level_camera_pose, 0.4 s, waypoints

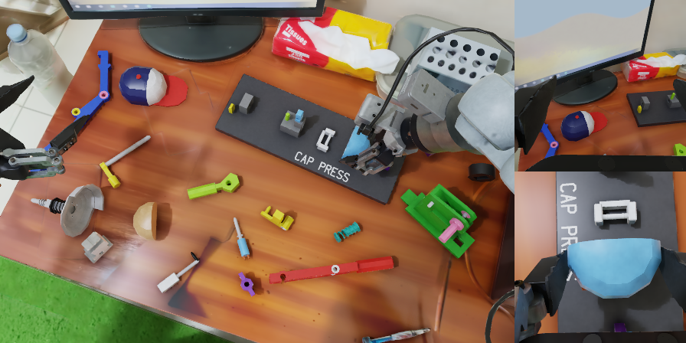R 161 787 301, -45 87 20, 43 2 90, 64. L -252 558 280, 54 25 80, 83 -2 -56, 92. Camera 842, 0 95 31, 100 0 0
R540697325455587520543502590064 L437640320554525580583498444092

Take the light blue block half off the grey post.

R541700325456587520544502590023
